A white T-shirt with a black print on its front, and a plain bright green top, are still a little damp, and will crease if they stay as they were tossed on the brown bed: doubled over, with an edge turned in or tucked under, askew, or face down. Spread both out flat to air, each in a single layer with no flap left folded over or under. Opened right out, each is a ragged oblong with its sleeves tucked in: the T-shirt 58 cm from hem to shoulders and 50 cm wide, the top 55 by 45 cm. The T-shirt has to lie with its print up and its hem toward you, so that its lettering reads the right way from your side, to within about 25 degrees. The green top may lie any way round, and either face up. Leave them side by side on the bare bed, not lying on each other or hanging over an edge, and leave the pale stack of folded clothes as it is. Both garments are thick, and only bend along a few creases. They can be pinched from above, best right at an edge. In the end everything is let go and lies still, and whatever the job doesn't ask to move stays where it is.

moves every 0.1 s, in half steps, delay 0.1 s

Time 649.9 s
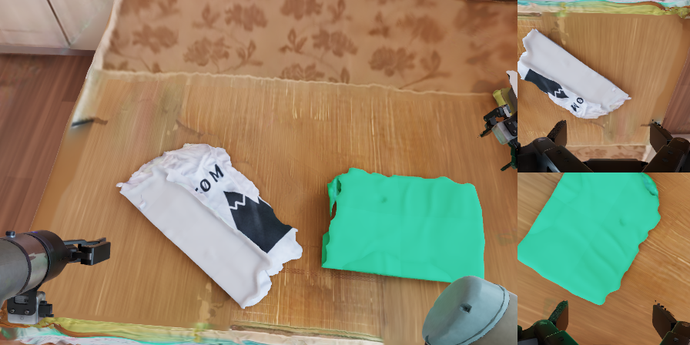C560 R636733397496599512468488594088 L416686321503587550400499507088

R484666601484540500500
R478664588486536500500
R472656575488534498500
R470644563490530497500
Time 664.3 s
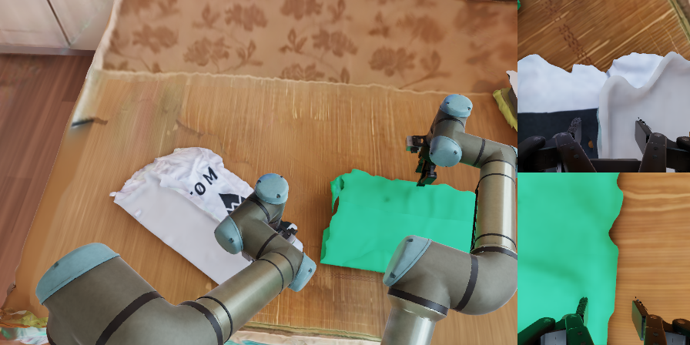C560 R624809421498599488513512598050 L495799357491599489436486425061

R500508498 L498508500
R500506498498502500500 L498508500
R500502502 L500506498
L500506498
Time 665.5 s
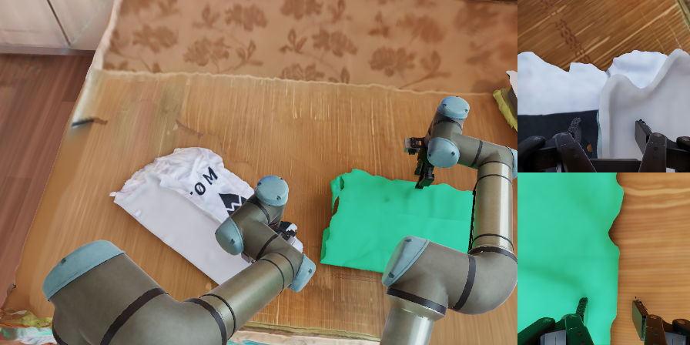C560 R624812420498599487515513598050 L494803357490599488436484425061

R500506500 L500506500
R500506498
R500504498
R500504498
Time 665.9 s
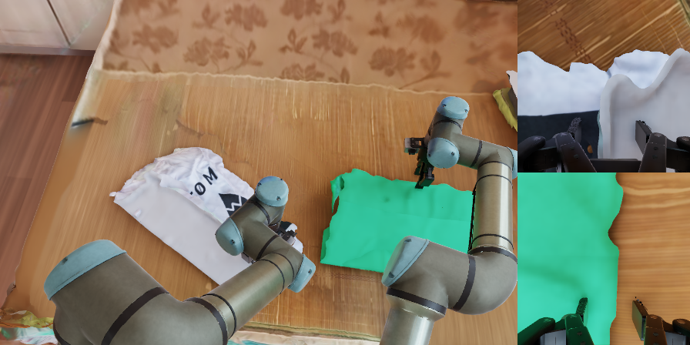C560 R624812421499599487515513598050 L494803357490599488436484425061

hold
hold
R500504498498500500460 L500500498500500500460
R500504498498500500460 L500502498500500500460
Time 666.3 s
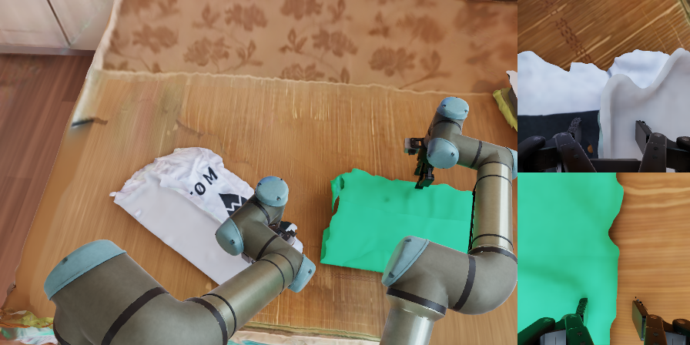C560 R624812420498599487515513598049 L494803357490599488436484425060

R500506498498500500460 L500502500500500500460
R497510496498500500467 L500502500500500500460
R497508496500500500482 L500502500500500500473
R500504498500500500491 L500502500500500500480
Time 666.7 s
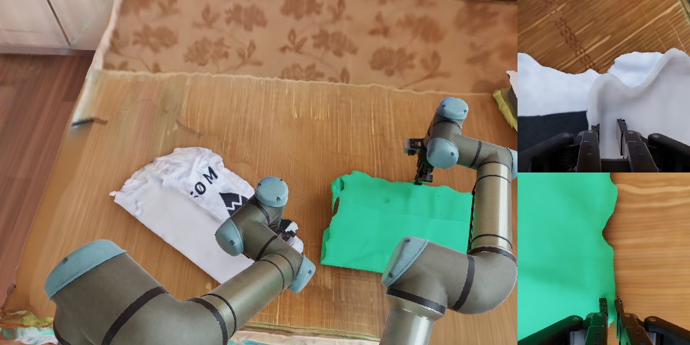C560 R623813420498599486515514598009 L494804357490599488436485425010

R500504498500500502491 L500502498500500500490
R500502500500500502491 L500502498500500500490
L500502498500500500490
hold
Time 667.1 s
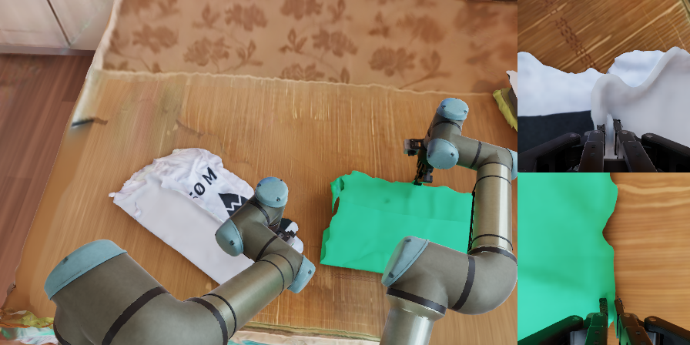C560 R623814420498599486515514598009 L494804357490599489436485425010

hold
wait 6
R501490506502500500491 L498492500
R501478510506500499491 L498484498502500498491
R502468516508500499491 L498476498504500497491
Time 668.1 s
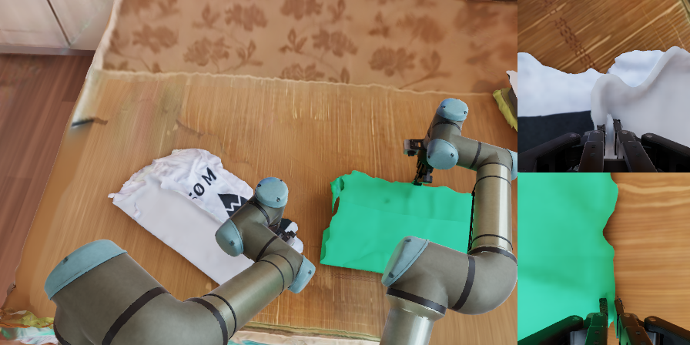C560 R623813421498599487515513598009 L494803356490599488436484425010

R500464518510500499491 L500474500505500495491
R502474514508500499491 L501480504
R502474516510500499491 L500482502
R502474518510500499491 L500480502504500497491
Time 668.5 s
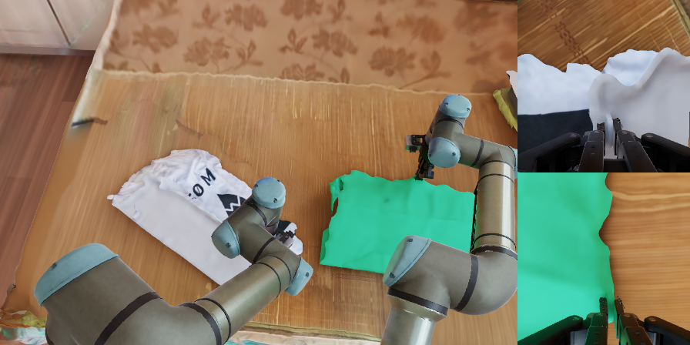C560 R624809423499600492515508599009 L494800356492599490436487424010

R503468522512500498491 L498476500
R503468522514500498491 L498478500505500495491
R501468522514498498491 L500478500
R503468522514498498491 L500478500503500495491
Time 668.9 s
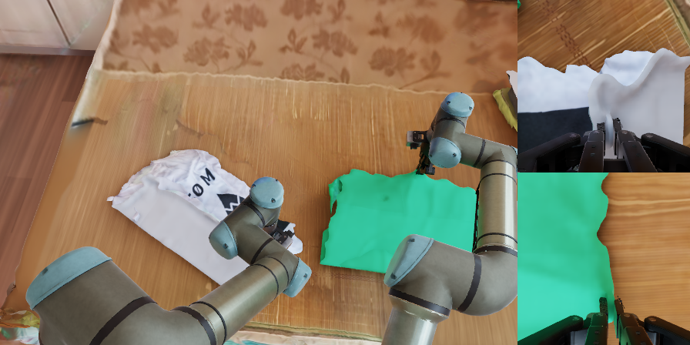C560 R624804427500600500515500599009 L493797356493599492436490424010

R503468522512498498491 L498476500503500495491
R503468522514500498491 L495474497505500495491
R503468524514500498491 L494472497507500495491
R503468524514498498491 L494472497505500495491
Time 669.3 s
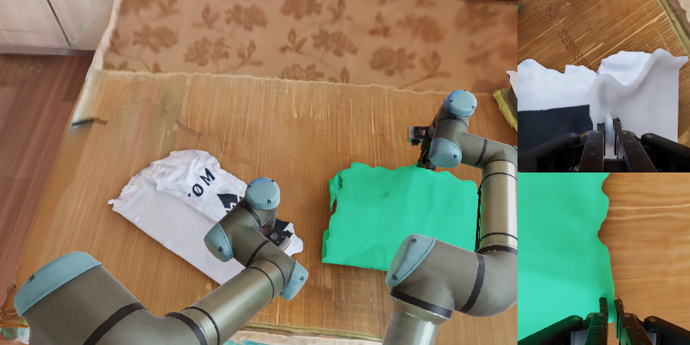C560 R624799430501600507514493599009 L493793355496600494436493424010

R505468523514498498491 L495472497505500495491
R505468523514498498491 L495472497505500495491
R504476516510500499491 L496480499
R504476516510500499491 L496480499504500497491
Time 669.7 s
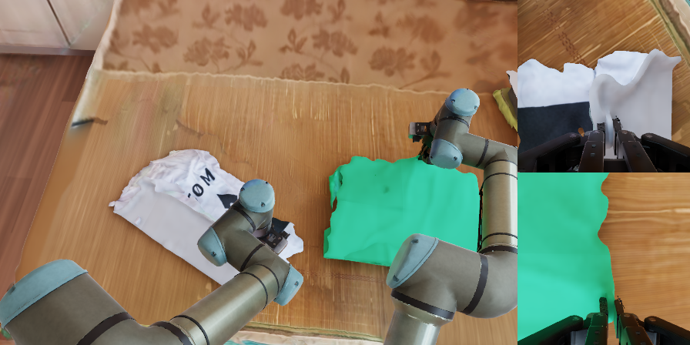C560 R624795434502599515513485598009 L492790353498600497435496424010

R504474516512500498491 L495478497506500497491
R505466522516500498491 L491472493505500495491
R505466522516500498491 L491474491507500495491
R505466523516498500491 L493474491505500495491
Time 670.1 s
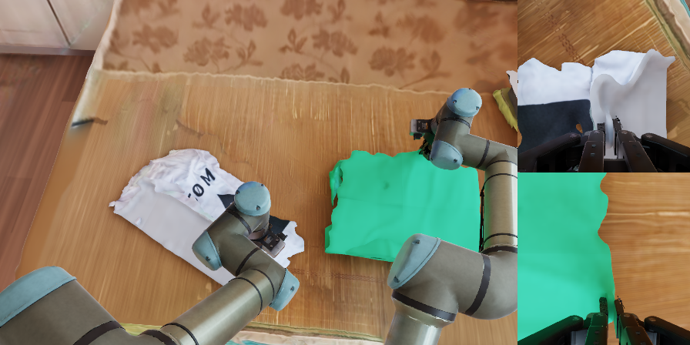C560 R624791437503597522512477597009 L490786352500600499435499424010

R505470522514498500491 L493476493505500495491
R505468520514498498491 L493476493505500495491
R505468520512500498491 L491478491505500495491
R505466520514500498491 L488478489506500497491
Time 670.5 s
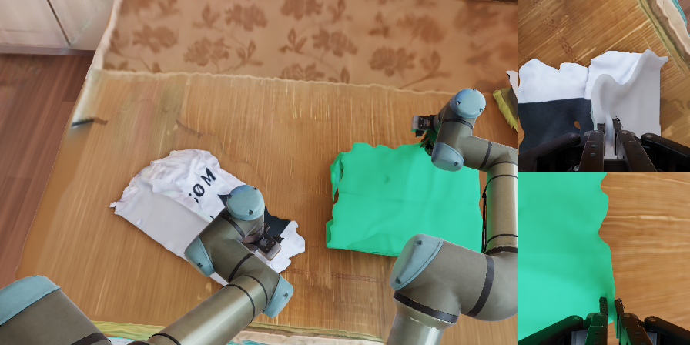C560 R625786441504595530511469595009 L489783350502600502435503424010

R503466522514500498491 L488478489506500497491
R505466520514500498491 L488478489505500495491
R505464522512500498491 L490478489505500495491
R504474514508500499491 L493484493
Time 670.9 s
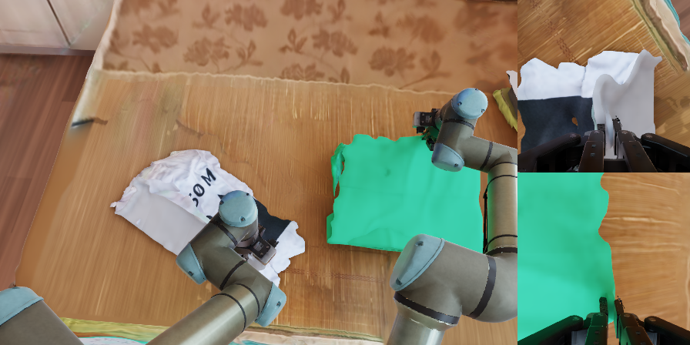C560 R625781445504593537511462592009 L487780347504600505436507424010

R506474513508500499491 L493488493504500497491
R504468516510500499491 L491488491506500497491
R505464520512498498491 L488486488505500495491
R505464520512500498491 L488484488505500495491
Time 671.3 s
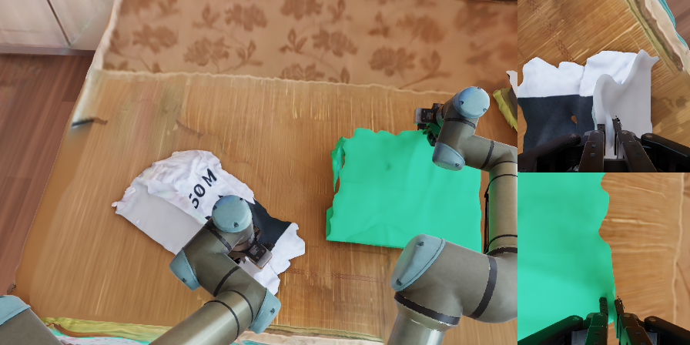C560 R625777447505590542510457590009 L485778345506600507436509424010

R504464518510498499491 L490484489503500495491
R504462518510500499491 L488484489506500497491
R504462518510498499491 L488486489506500497491
R506462517510500499491 L488488488506500497491
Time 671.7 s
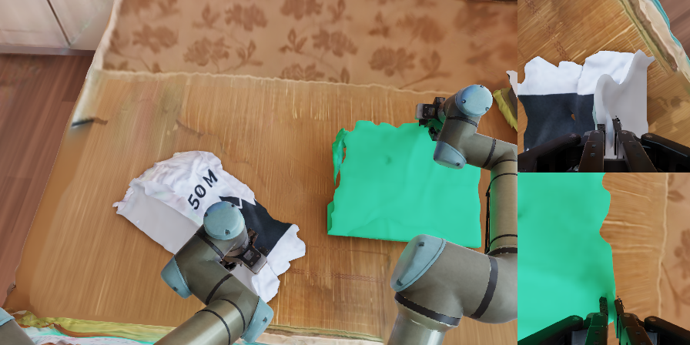C560 R625773450505588547509453588009 L483776343508599510436512424010

R506460517510500499491 L488488488505500495491
R506458515510500499491 L488488486505500495491
R504458516510500499491 L488488486505500495491
R504458516510500499491 L488488486
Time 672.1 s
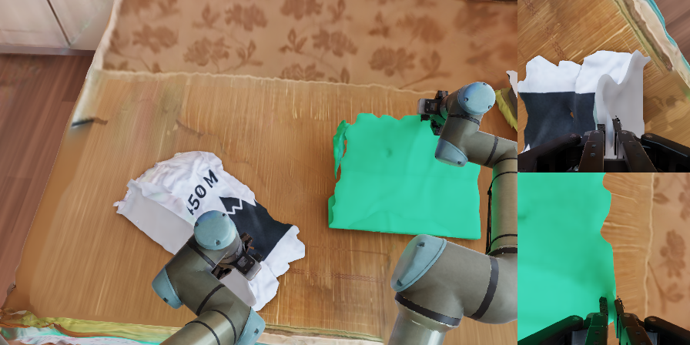C560 R626767453505585552509448585009 L480775340510599512436516425009

R506460515510500499491 L488490488503500495491
R504464514510498501491 L488490489
R504462512508498499491 L488492488505500495491
R506460511508500499491 L486492486506500497491
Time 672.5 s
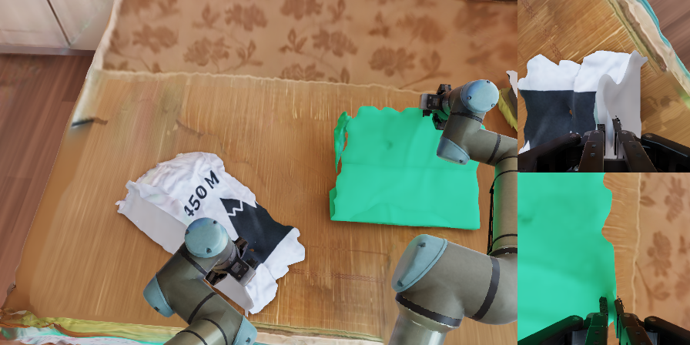C560 R626762455505583556508444582009 L478774337512598513437518425010

R506458511506500499491 L486494484507500495491
R501460510506500499491 L488492486505500495491
R501460510 L488494486505500495491
R503468508506500499491 L488494488
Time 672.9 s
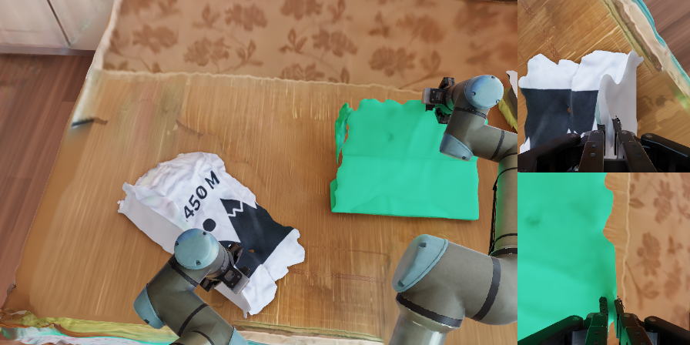C560 R626756457506581558508441581009 L475774334514598517437522425010

R503468508 L490494489
R501476506 L493494493504500497491
R503472506504498499491 L493496493
R503474504 L493498493
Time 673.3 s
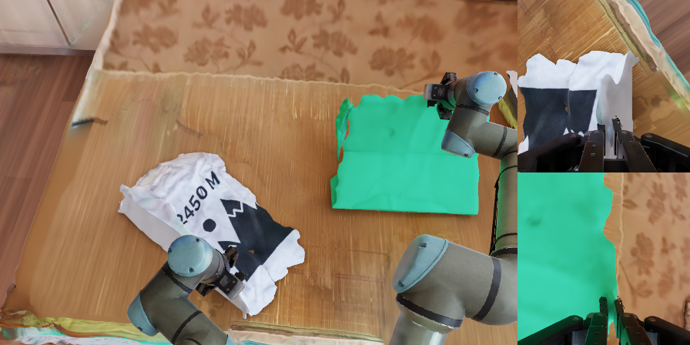C560 R626752458505580560508440579009 L474773332515597518437524426009

R503478504 L495496495504500497491
R505478503 L495496495
R505478503504500499491 L495496497
R502486502 L495496497
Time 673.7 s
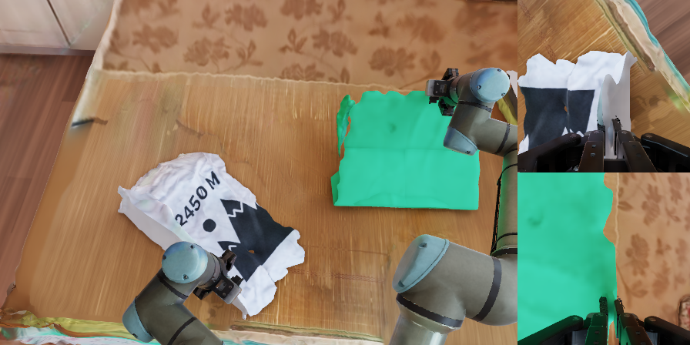C560 R626749459505579561507439579009 L473773331516597519437525426009

R502486502 L495496497
R505482503 L495496497
R505482503 L498496498504500497491
R502486502504500499491 L498496500
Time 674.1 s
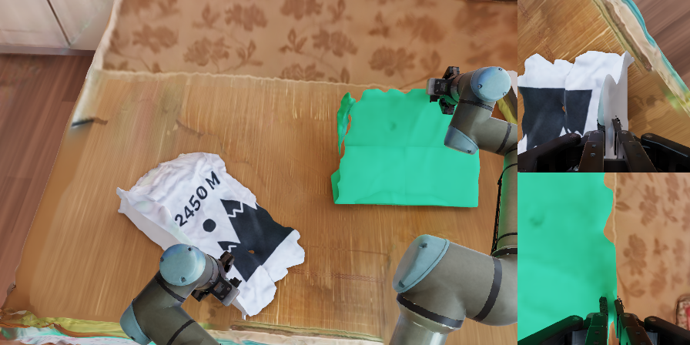C560 R626747459505578562507438578009 L472773330516597519438525426009

R502492502 L498496500
R502492502 L498496498
R504484501 L498496498
R504490499 L498496498
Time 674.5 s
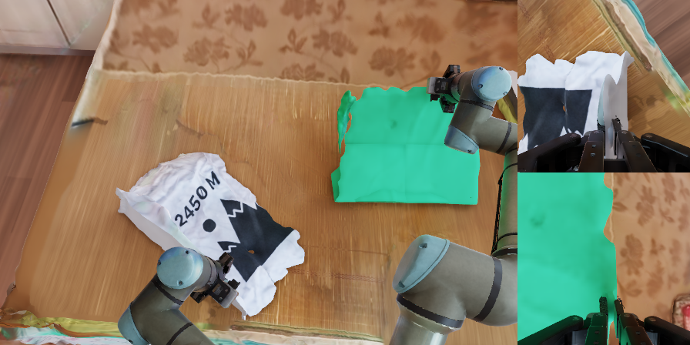C560 R626746460505578563507437577009 L471773329517596520438526426009

R504490501
R504488501 L498498500
R502488502 L498498500
R502494500 L498496500502500498491
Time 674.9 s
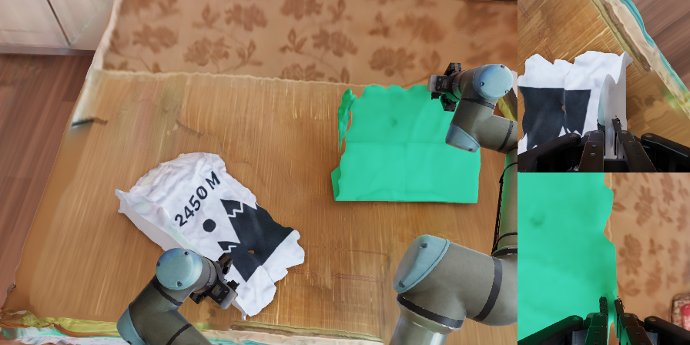C560 R626745460505578563507437577009 L471774329517596520438526426009

R502492502 L498496500
R502492502502500500491 L498496498
R502492502 L498496498
R502496502 L498496500
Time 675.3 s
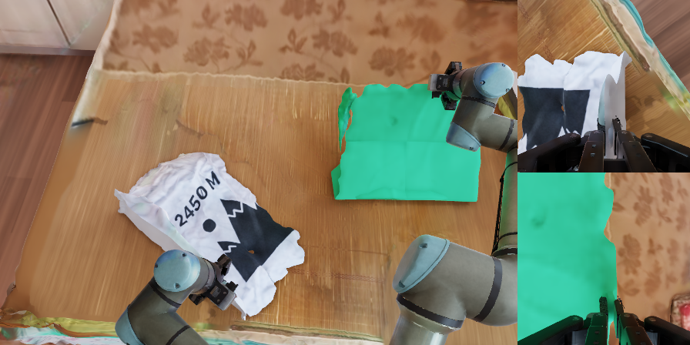C560 R626745460505577563507437577009 L471774328518596521438527426009

R502492502 L500496502
R502494500
hold
hold
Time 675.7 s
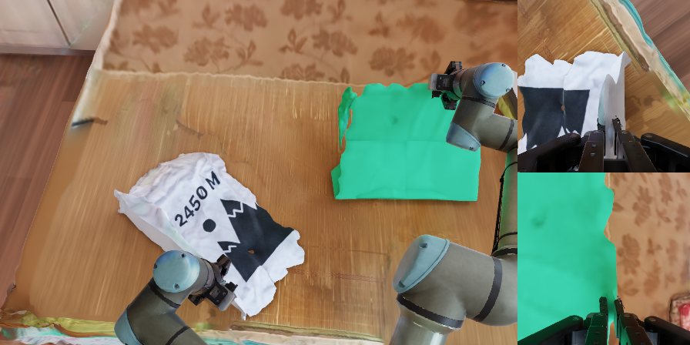C560 R626744460505577563507437577009 L471773328518596521438527426009

R502494502
R502494500
R502496500
hold
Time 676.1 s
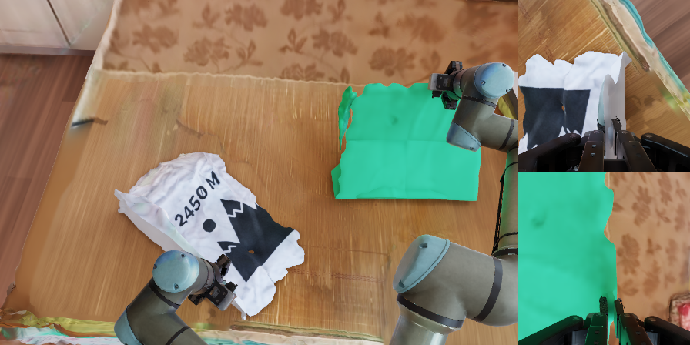C560 R627744460505577563507436577009 L471773328518596521438527427009

hold
hold
hold
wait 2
R499490492 L494502497502502500491
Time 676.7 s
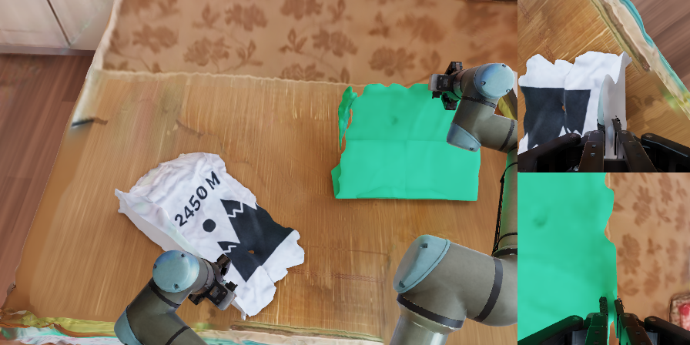C560 R627744460505577563507436577009 L471773328518596521438528427009

R498482484 L487504494504502497491
R499476478 L482506488
R499476478502500500491 L482506488502502498491
R499476476 L484504486502504498491
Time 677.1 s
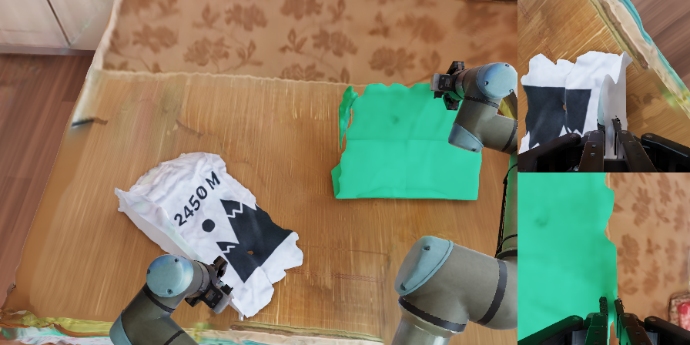C560 R627740457505577564507436577009 L468774327519595523438530428009

R497478476 L482506488
R497478476 L482506488504504497491
R497480478 L484506488
R499480476 L484506488502504500491
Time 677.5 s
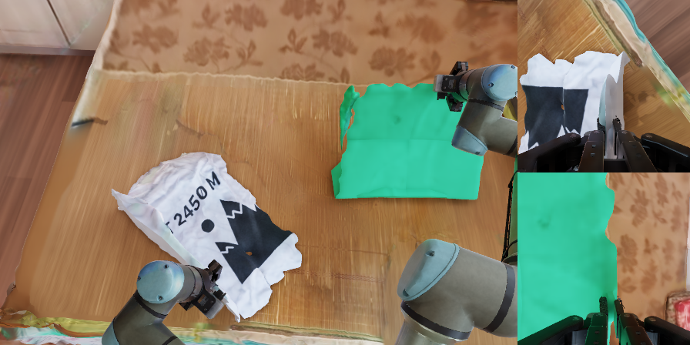C560 R626736453506576564507436576009 L465774325522595524436532430009

R499480476 L482504490502504500491
R498480474 L481506491
R496482474502498500491 L481506491502504498491
R496482474 L482506490
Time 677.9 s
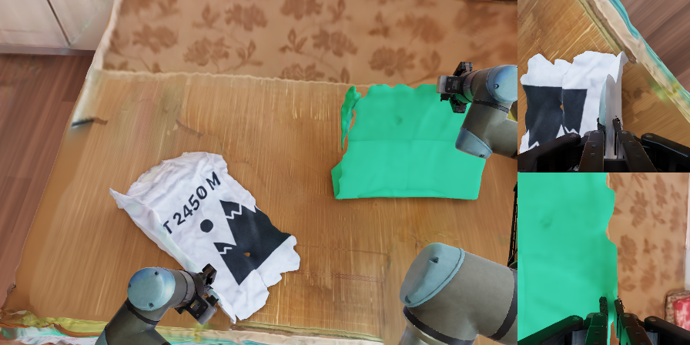C560 R626732448505576564506435576009 L462775324522594525435533432010

R496482472 L481506491502504498491
R498482472 L482506488502504498491
R498484474 L482506490
R499486476 L483506492502504498491
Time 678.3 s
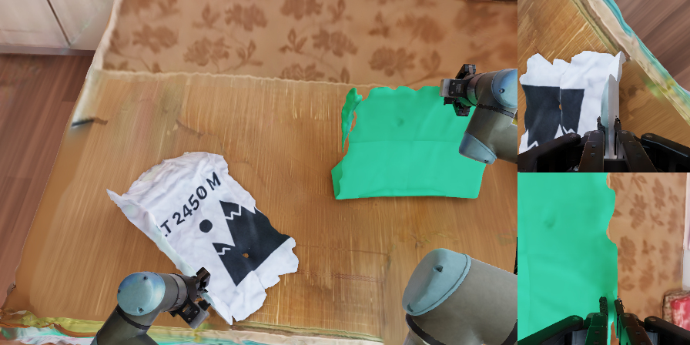C560 R625729443505576565506435576009 L459776322524594525434535434010

R496486474 L481506493
R496486470 L481506493502504498491
R498486470 L481506493500504500491
R498486470 L481506493502506498491
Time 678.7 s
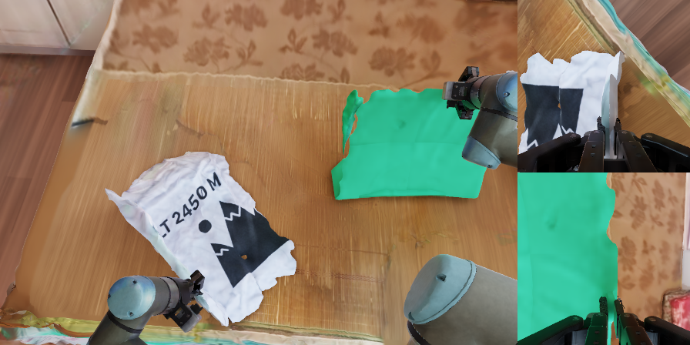C560 R625726438505576565506435576009 L456776322526593526433537436010

R498488470 L481508493
R496486470502500500491 L481506493502506498491
R498488472 L481508495
R498490472 L481508495500506500491
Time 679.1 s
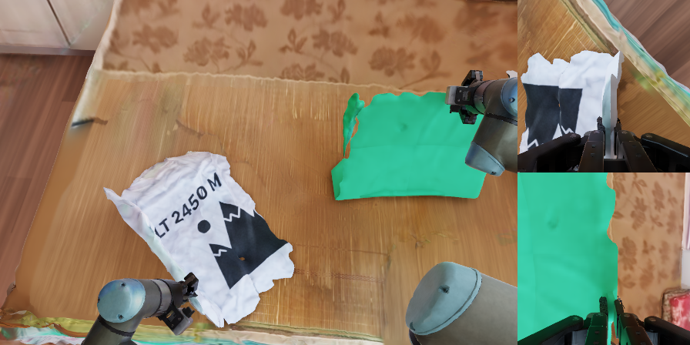C560 R624723433505575566506434575009 L452777321528592526431538439010

R498492470 L481508495
R496492468 L481506495500506498491
R496490468 L479506495
R498492468 L479506495502506498491
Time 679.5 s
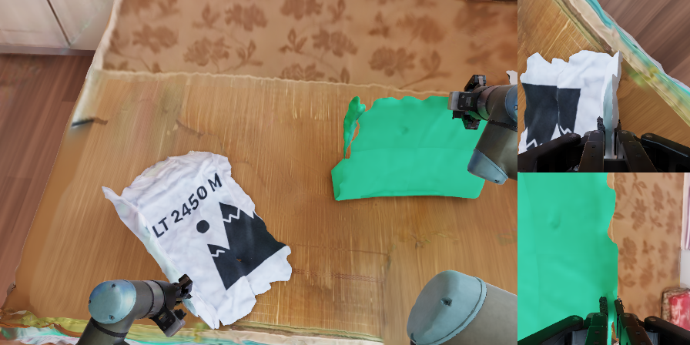C560 R624721427505575566506434575009 L449778320530592526430539441010

R498492468 L481508493
R498492468 L481508495500506500491
R496492472 L483508494
R498494470 L481508497500506498491
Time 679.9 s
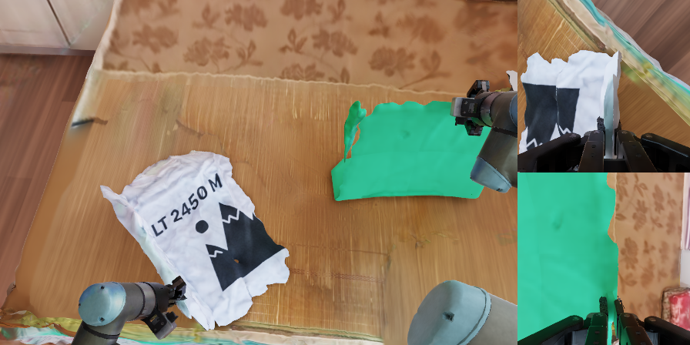C560 R624720422505575566506434575009 L446778320531592526428540443010

R498496470 L481508497
R497496466 L479508497500506498491
R498496468502500500491 L479506497
R498496468 L479506497500506500491
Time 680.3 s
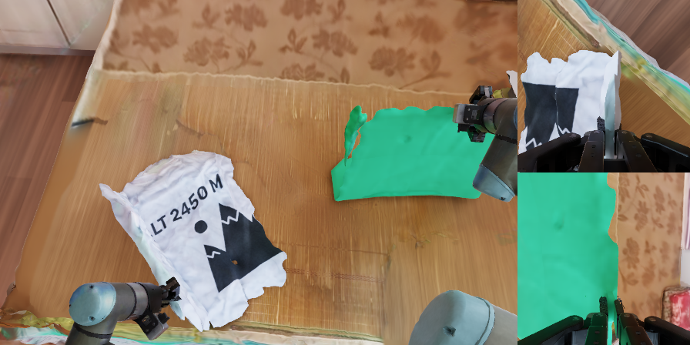C560 R623718416505575566506434575009 L442779319532591525427541445010

R498498468 L481506497
R496498468 L481508497500506498491
R496498468 L481508497
R498498470 L482508499500506498491
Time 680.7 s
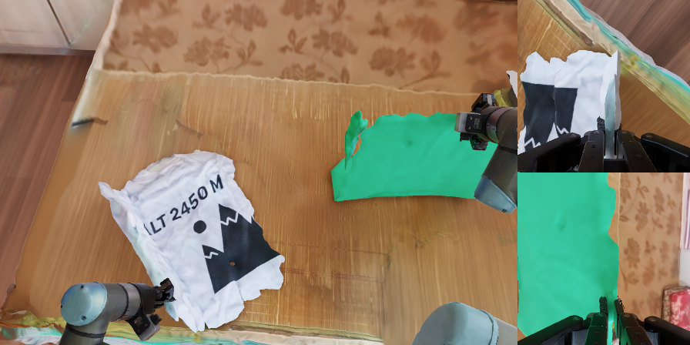C560 R623718410505575566506433574009 L439780319534591524426542448009

R498500468 L482506500502506500491
R498500468 L482506500502506500491
R497500466 L480504501500504500491
R498500468 L482506500500504498491
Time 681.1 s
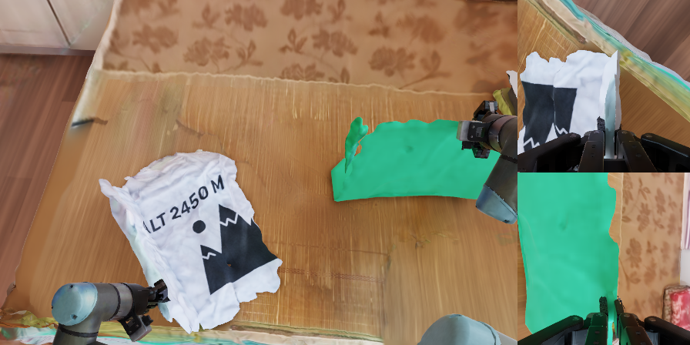C560 R622717405505575566506433574009 L435781319535590524424543451009

R497502466 L480506499500506498491
R496502468 L482508499500506498491
R498502468 L482504500
R498502470502500500491 L482506500500504500491
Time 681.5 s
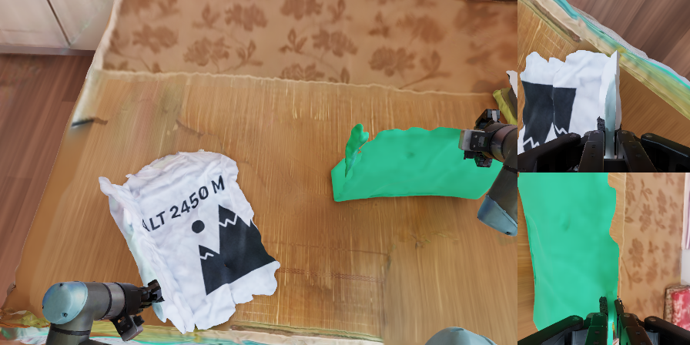C560 R622717399505575566506433574009 L432782320537590524423543453009

R498504468 L482506500500506500491
R498504468 L482508500500506498491
R497506466 L482506500500506498491
R498506468 L482506500
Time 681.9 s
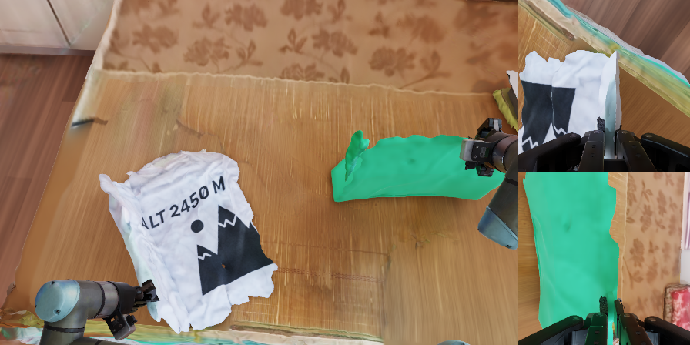C560 R621717393506574567506433574009 L428782320538590523422544456009

R495506466 L480506501500506500491
R498504468 L480506501
R498504468 L482506500500506498491
R498506470 L484506502
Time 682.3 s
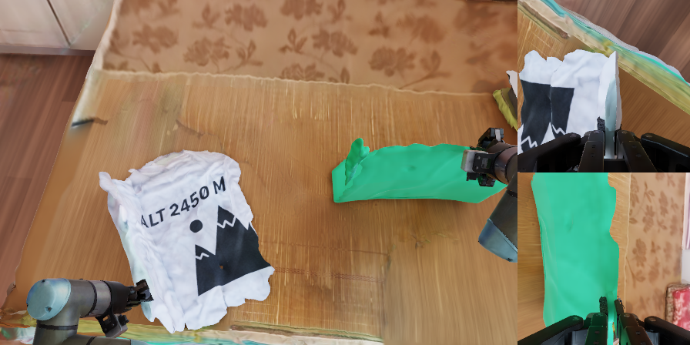C560 R621718387506574567506433574009 L425783321539589522421545458009

R496508470 L482506502500506498491
R498510468 L482506502500506500491
R498510468 L482506502500506500491
R498510468 L482506502498506498491
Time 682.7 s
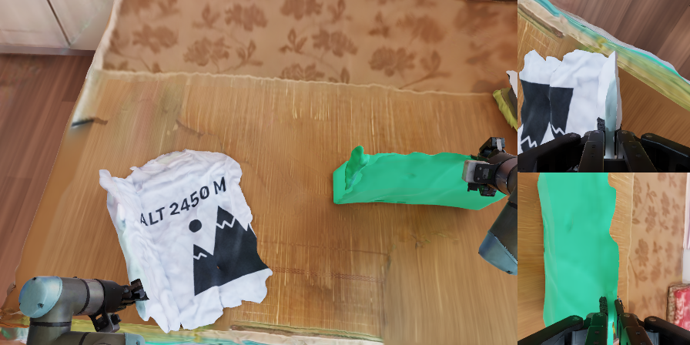C560 R620719381506574567506433574009 L422784321540589521420545462009

R496510468 L480506503
R498510468502500500491 L480506503500506498491
R498510470 L484506502
R498510470 L484506504500506500491
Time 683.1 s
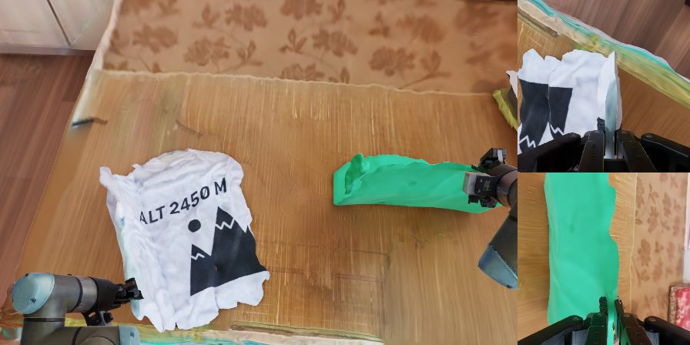C560 R620721376506573568506432573009 L418784322542589520419546464009

R496512470 L484506504498506498491
R498514468 L482506504500506498491
R498514470 L482506502500506498491
R498514470 L482506502
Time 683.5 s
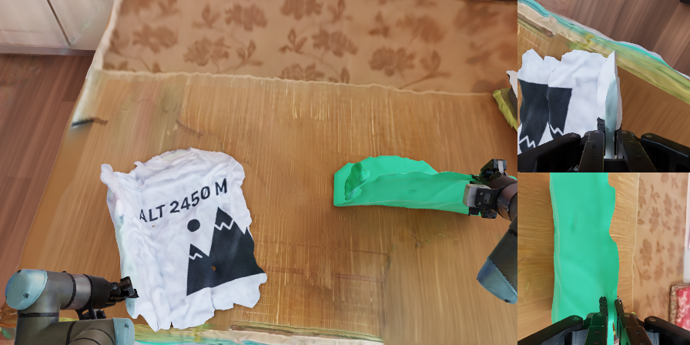C560 R620722370506573568506432573009 L415785323543588519418547467009

R496514470 L480506505500506500491
R496514468 L482506504
R496514470 L484506504500506498491
R498514472 L484506504
